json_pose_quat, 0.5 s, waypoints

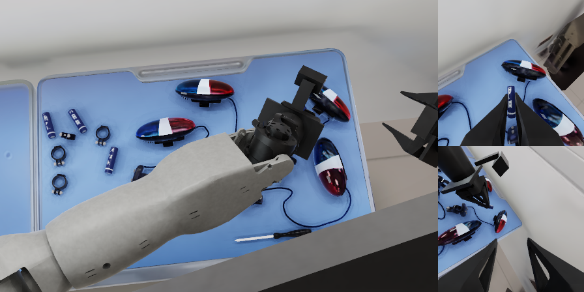R 367 -343 134, 79 39 -47, 59 -69 42, 55. L 433 -203 62, 41 -48 -77, -73 -68 3, 13. Camera 150 37 964, 29 -9 -95, -31 -95 0
{"right": {"position": [0.367, -0.343, 0.134], "rotation": [0.012, 0.761, 0.394, 0.515], "gripper": 0.055}, "left": {"position": [0.433, -0.203, 0.062], "rotation": [0.149, 0.866, -0.369, 0.303], "gripper": 0.013}}

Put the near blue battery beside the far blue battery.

{"right": {"gripper": 0.056}, "left": {"position": [0.432, -0.003, 0.081], "rotation": [0.122, 0.883, -0.294, 0.345], "gripper": 0.000}}
